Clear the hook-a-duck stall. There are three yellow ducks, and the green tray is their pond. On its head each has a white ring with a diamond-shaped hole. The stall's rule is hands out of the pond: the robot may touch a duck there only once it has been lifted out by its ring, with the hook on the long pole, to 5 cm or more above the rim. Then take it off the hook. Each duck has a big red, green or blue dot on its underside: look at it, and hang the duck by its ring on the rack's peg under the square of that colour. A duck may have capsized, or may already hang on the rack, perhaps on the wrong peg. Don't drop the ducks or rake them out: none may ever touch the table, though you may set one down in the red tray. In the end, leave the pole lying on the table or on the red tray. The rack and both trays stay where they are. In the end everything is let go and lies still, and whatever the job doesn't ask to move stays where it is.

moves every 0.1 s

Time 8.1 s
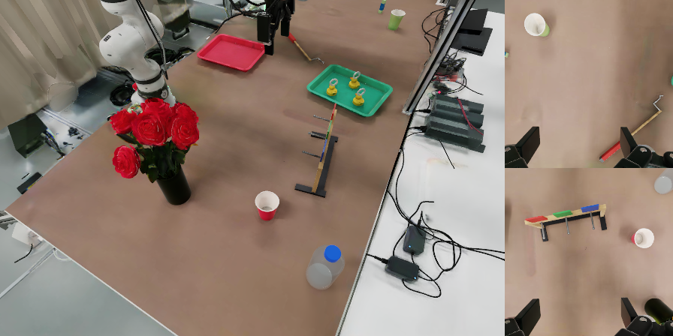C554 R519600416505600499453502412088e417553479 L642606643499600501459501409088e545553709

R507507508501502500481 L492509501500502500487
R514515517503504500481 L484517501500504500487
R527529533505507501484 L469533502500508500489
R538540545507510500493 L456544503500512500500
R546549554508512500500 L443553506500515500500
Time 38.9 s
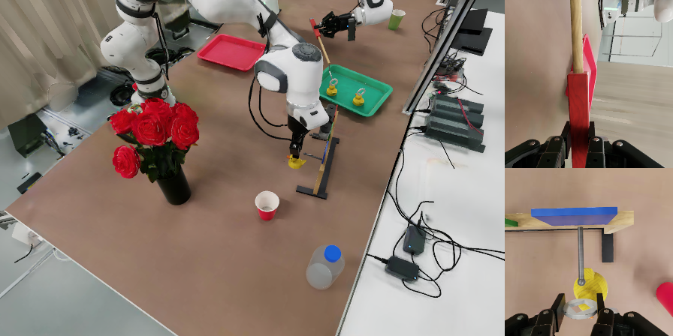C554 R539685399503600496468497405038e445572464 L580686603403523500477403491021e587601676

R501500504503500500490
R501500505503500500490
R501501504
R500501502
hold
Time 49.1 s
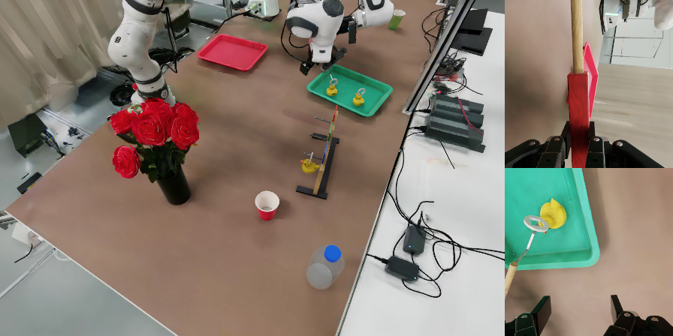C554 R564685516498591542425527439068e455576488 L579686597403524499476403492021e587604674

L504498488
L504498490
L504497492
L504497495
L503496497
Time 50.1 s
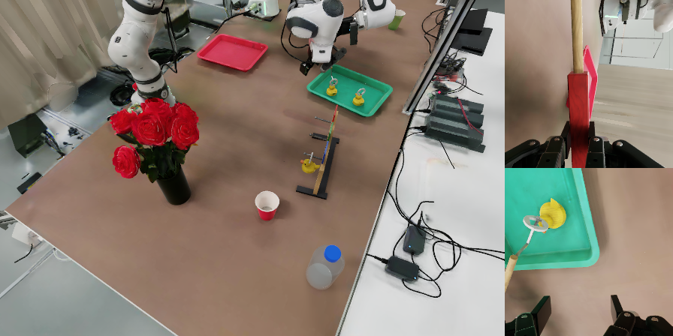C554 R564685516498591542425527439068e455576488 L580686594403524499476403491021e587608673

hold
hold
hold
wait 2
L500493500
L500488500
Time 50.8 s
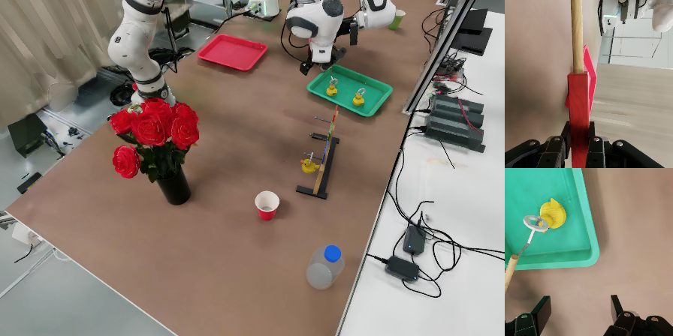C554 R564685516498591542425527439068e455575488 L580686594403523500477403492021e587608672

L500483500
L500480500
R506491497496504501500 L500477501
R511482495492507501500 L499474502
R520469490485513502500 L499469504499500498490
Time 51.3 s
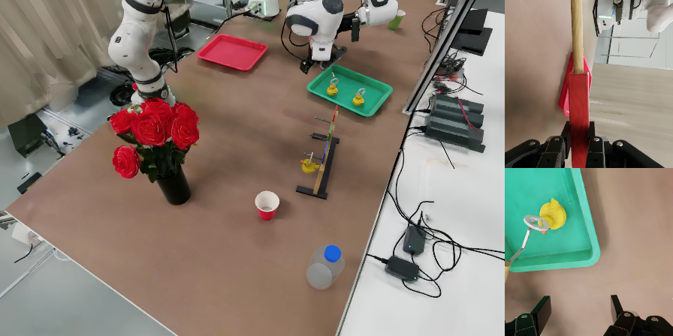C554 R565682516499592540423525442068e454575490 L580679593403522500478403492021e587606673

R527458486479516503500 L498464505498500498490
R531453484476518504500 L497456507497500498490
R531451484475519506500 L496450509496499499490
R529458483477518506500 L485452508495497499490
R529465482479517506500 L474456506494495498490
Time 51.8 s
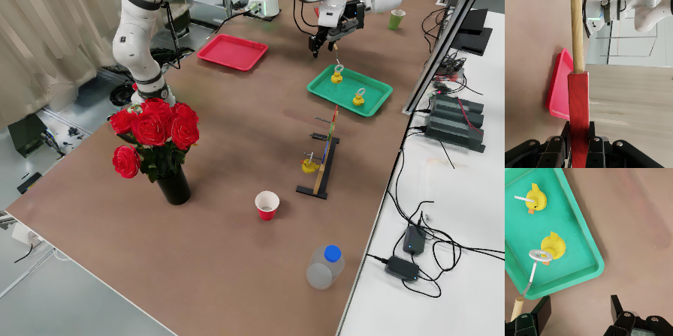C554 R574663513503599516411510455068e454574496 L581664592403523498477403496021e585598676

R526478483482514505500 L456474502493492498490
R524488484485512504500 L443492497492489496490
R519498487489508504500 L437508496492487496490
R514504489492505503500 L437516498493487495490
R510506490494503503500 L443519501494488495490
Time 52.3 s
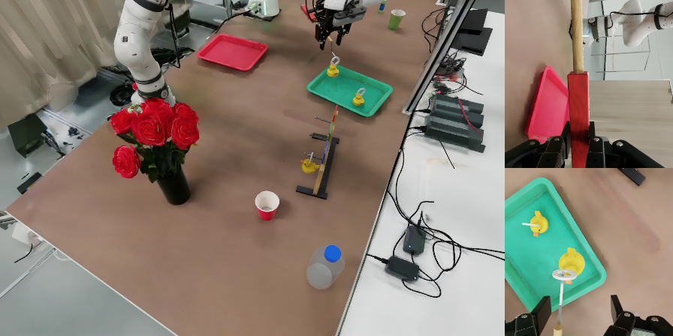C554 R578657511502600505407503465068e457578499 L566659586403521487479402501021e578583680

R507506491494502503500 L450519502494489494490
R505505492495501503500 L458517503494491493490
R505505492495501502500 L465515503495492493490
R506503495496501501500 L472513503495493493490
R507499497 L477512504496494493490
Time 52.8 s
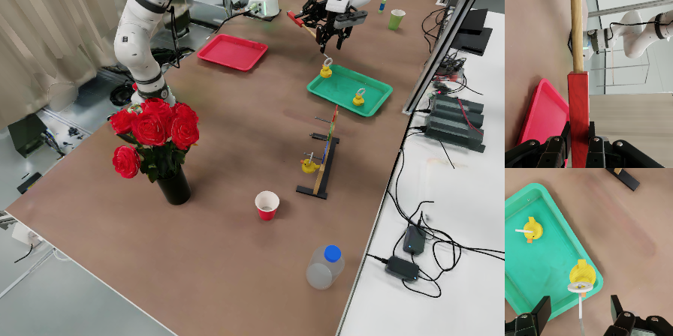C554 R579660508499600501406499466068e460582500 L550663583405520476478402503021e571576682

R505495499 L484510506497495493490
R504494500 L490509507497496493490
R501495500 L494507508498497494490
R500497500 L496507508498498494490
L496507508498498494490
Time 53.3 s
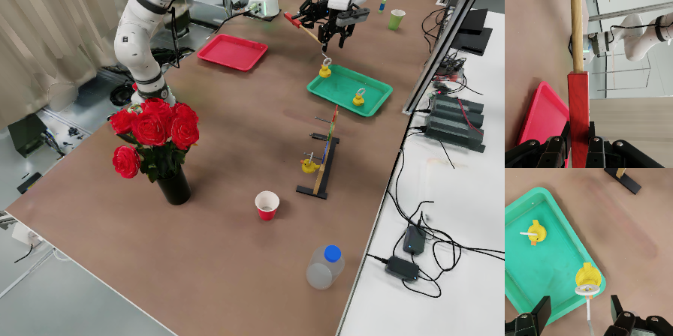C554 R581658508500600500406500466068e461583500 L548664583406521473477403504021e569573683

R498501500 L497507507498498494490
R498501500 L496505508499499495490
R498501500 L496504508499500497490
R498501500 L497503506
R498501500 L498503503
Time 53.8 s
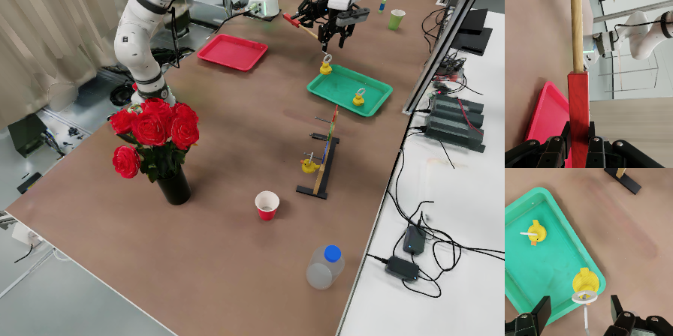C554 R581658508500600500406500466068e461583500 L547665585407525472472404506021e567571685

R498501500 L500502500
R498501500 L500502498
R498501500 L501501498
L501500498
L501500498
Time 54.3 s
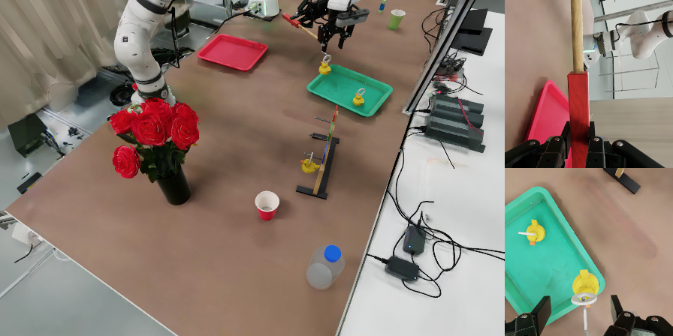C554 R580659508499600500406499466068e461583500 L547665585407525472472404505021e567571685

L501500498
L501500498
L501500498
L501500498
L501500498
R498509505500498499500 L501500498
R497519509500496499500 L501500498
R498519509500496499500
R498521509500496500500
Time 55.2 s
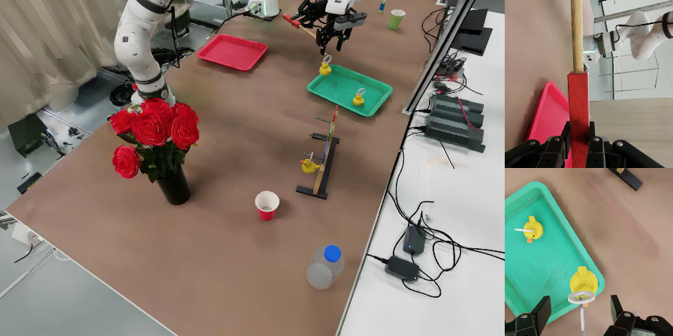C554 R580662509499600500406499465068e460582501 L547666585407525472472404505021e567571685

R499520507501497499500
R500515505501497499500
R501515504
R501514504 L499499501
R502513504 L499499501
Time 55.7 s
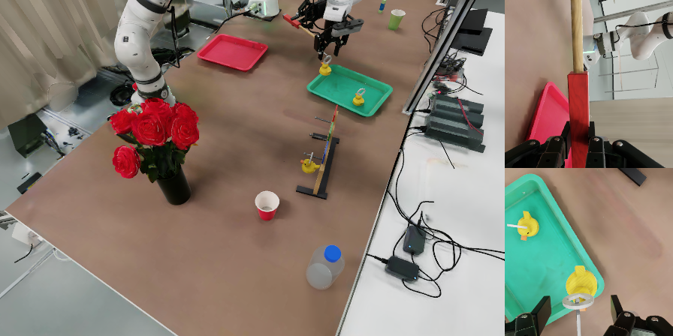C554 R579668510499600500407499464068e460582501 L547666584407525472473404506021e567571684

R503510504 L499499501
R503510504 L499499501
R504510504
R504511504
R504512503
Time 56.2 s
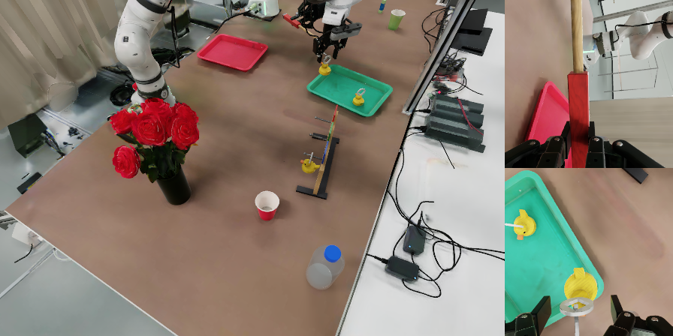C554 R578672510499600500407499464068e460582501 L547666584407525472473404506021e567571684

R505510503
R505507504
R506505504
R506504504500498499460
R506504504500498499460
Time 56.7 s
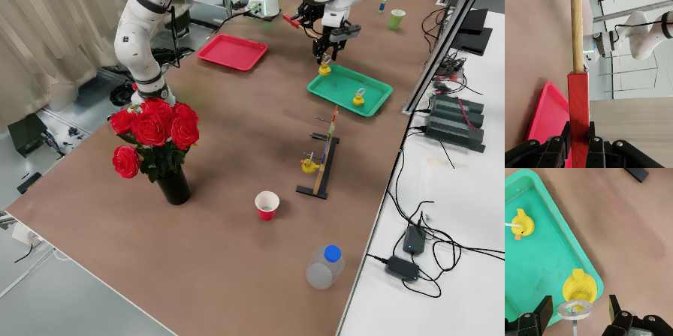C554 R578673511499600500407499464060e460582501 L547666584407524472473404506021e567571684

R506504504500498499460
R506504503500499499460
R505503501500499499460
R504502500500499500462
R504501500500500500462
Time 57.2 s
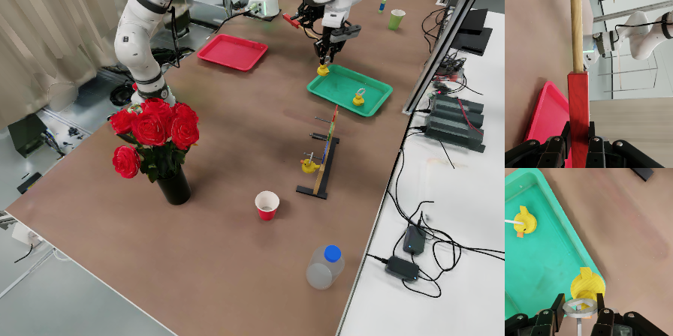C554 R578674512500600500407500462038e461583501 L547666584407524472473404505021e567571684

R504500499500500500462
R503500499
R502500499
hold
hold
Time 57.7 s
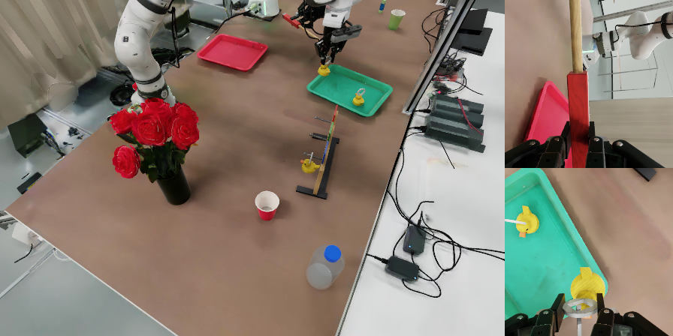C554 R579674512500600500408500462038e461584501 L547665584407524472473404505021e567571684

R499499498
R499499498
R498499498
R498500498
R498500498
R498500498
R498500499
hold
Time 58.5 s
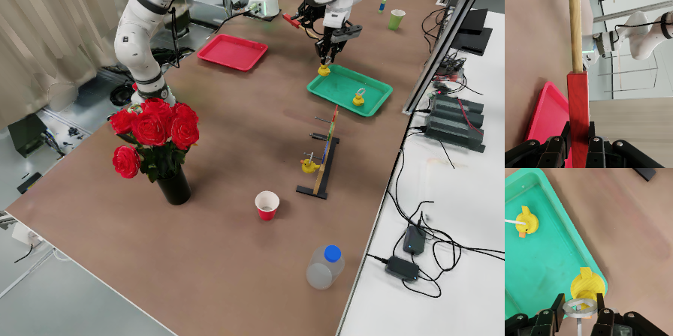C554 R579674512500600500407500462038e461584501 L547665584407524472473404505021e567571684

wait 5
R500496500
R500493500
R501489501
R501487502
R502488499
R502489497
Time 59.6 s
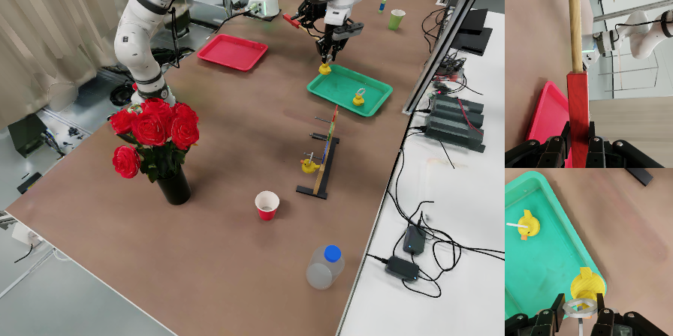C554 R580672511500600499408499462038e461584501 L547666584407525472473404506021e567571684

R503492494
R504494492
R505495490
R507496488
R507495482500498501490
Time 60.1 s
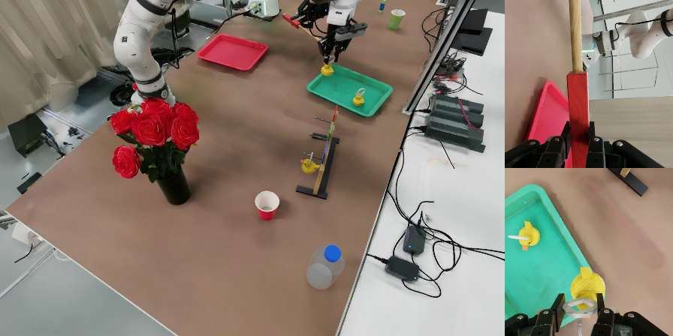C554 R581669504499600499407499463038e462585499 L547666585407525472473404506021e567571684

R508495476499497502490
R495495473492492507490 L497499510
R484496472485488512490 L492499521
R474496475480485516490 L500500529502499500490
R471496479478483517490 L508500534503499500490
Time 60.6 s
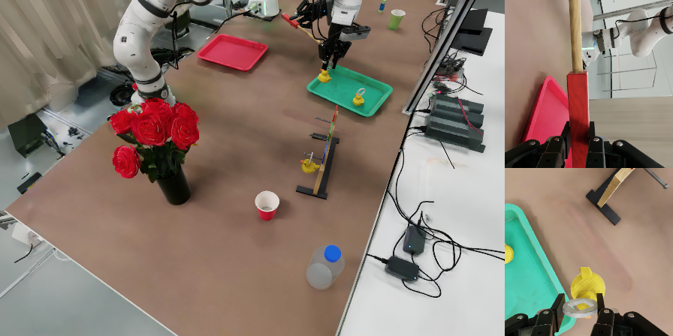C554 R575668491487598483412481456038e465588498 L546667589407524472474404504021e568571685

R469496480477482518490 L531500519505499501490
R468496479476482518490 L550502503507499501490
R467496477476482519490 L564505488509499502490
R466496476476482519490 L572508476510500504490
R464496475477482520490 L573512470511501505490
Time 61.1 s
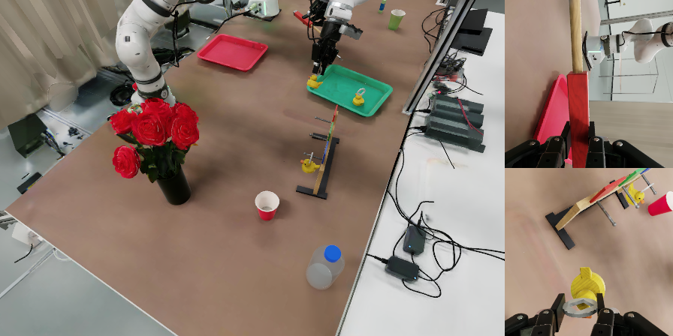C554 R563666480472582450431446452038e465591505 L564668590408525471475403496021e574576686

R462497475477482520490 L572515468511501505490
R459496474477482521490 L561524469509502505490
R457495474478482521490 L550530472508502504490
R456494477480483520490 L534538477506502503490
R456493479482484519490 L521543480504502502490
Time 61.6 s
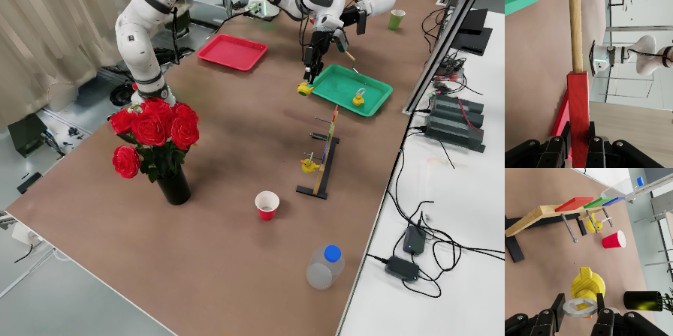C554 R552665469468553421456418463038e463589512 L583676582407523472479403489021e586594680

R461492484486487516490 L512538484503503501490
R466493487490489513490 L506532486503503500490
R475494494495492509490 L503519489503503500490
R482496498499495505490 L502510492503503499490
R487497501502496503490 L502504494503503499490
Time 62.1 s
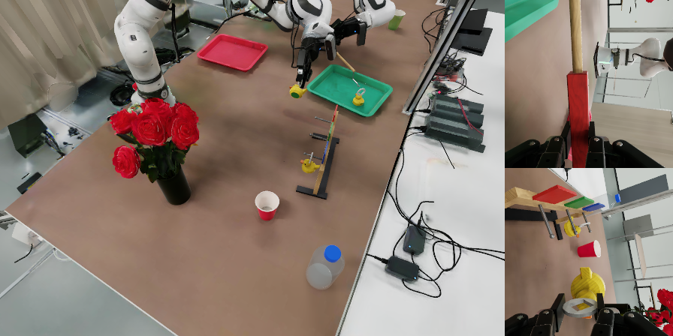C554 R545664464470537412469409472038e459586515 L585685580406521472481402489021e589605676

R491497502503497502490 L502501495503502499490
R492498503503497502490 L501501496503502499490
R493499504503497502490 L500502497503502499490
R494501504503497501490 L499503497503502499490
R495503503503498501490 L500504498
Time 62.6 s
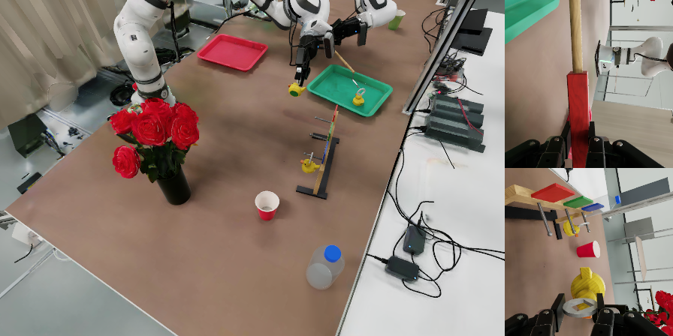C554 R543662464471538412471409470038e457583515 L585685579406522474480403487021e589606675

R496504501 L500503499
R497504499 L501502500
R499503499
R500503500 L501499501
R501502502
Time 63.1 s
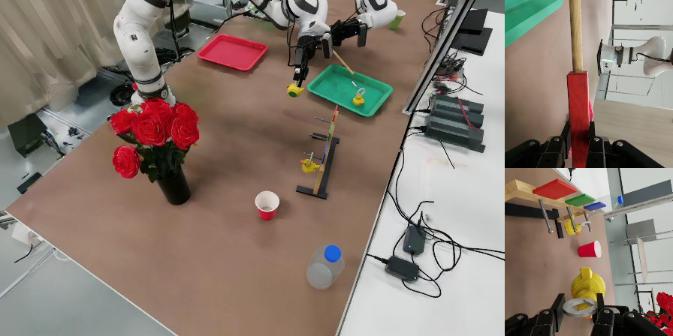C554 R542663464472539412472409469038e456582515 L586686578406523475480403486021e588607674

R501502502
R501501502
R501501502
R502500501
R502500501
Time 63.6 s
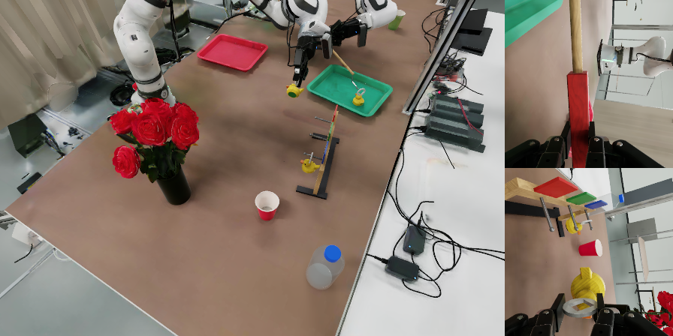C554 R542663464471539413472409468038e456582515 L586686578406523475480403486021e588607674

R502500501
R502500501
hold
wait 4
R497505491506499499490
R494509483512498497490
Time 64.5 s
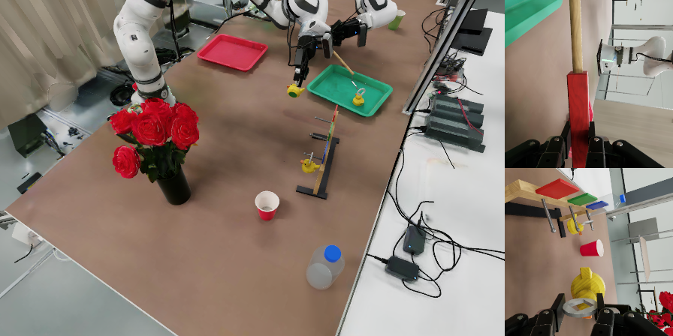C554 R543664464472541413471410466038e456581514 L586686578406523475480403486021e588607674

R488514471522497494490
R480515463529496492490
R473514460533495491490
R468513461535495490490
R465514466535494490490
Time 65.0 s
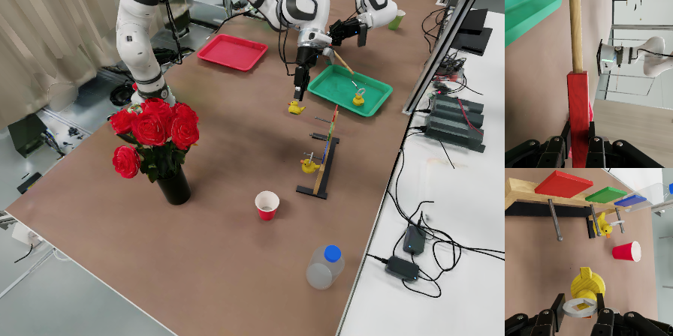C554 R542671448480570432466430438038e448570500 L586686578406523475480403486021e588607674

R464516470535494490490
R464518473535494490490
R466518474534494490490
R468518473533493490490
R471517473533493490490
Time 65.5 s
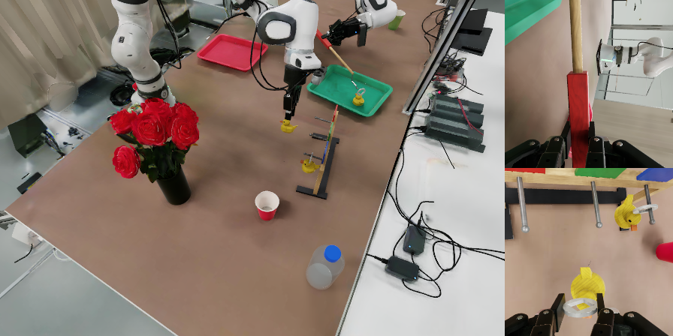C554 R533678433492595469464468413038e437561486 L585686579406523475480403486021e588607675

R482516474530494490490
R494515473528494490490
R512511479519495493490
R529510483512496495490
R541509488506497498490
